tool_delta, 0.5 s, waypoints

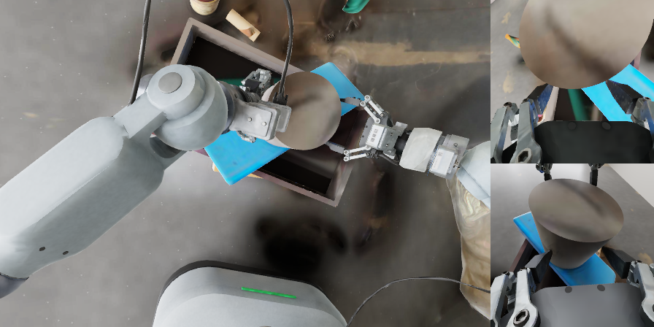R 272 616 56, -69 64 33, 20 -27 94, 87. L 142 618 82, 52 84 13, -18 26 -95, 86. Camera 1029, 15 99 -5, 99 -15 0

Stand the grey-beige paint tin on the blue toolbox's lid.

R483480449502503499514 L465517456498502502515
